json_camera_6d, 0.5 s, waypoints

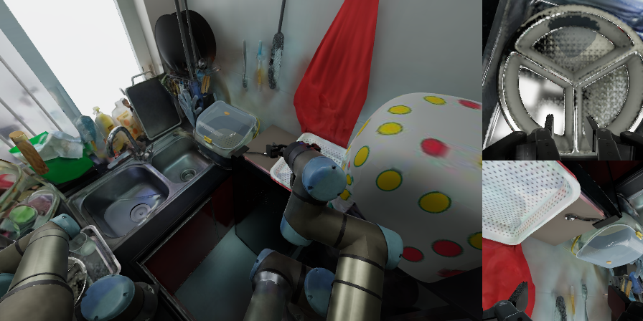R 149 -51 691, -3 -29 96, -100 3 -2, 88. L -664 406 746, 0 68 73, -90 -32 29, 39. Camera 1104, 0 -66 -75
{"right": {"position": [0.149, -0.051, 0.691], "rotation": [0.017, 0.956, 0.293, -0.999, 0.025, -0.024], "gripper": 0.088}, "left": {"position": [-0.664, 0.406, 0.746], "rotation": [-0.434, 0.658, -0.615, -0.901, -0.320, 0.293], "gripper": 0.039}}

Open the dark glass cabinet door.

{"right": {"position": [0.149, -0.051, 0.691], "rotation": [0.017, 0.956, 0.293, -0.999, 0.025, -0.024], "gripper": 0.088}, "left": {"position": [-0.571, 0.304, 0.731], "rotation": [-0.422, 0.661, -0.621, -0.907, -0.309, 0.288], "gripper": 0.015}}
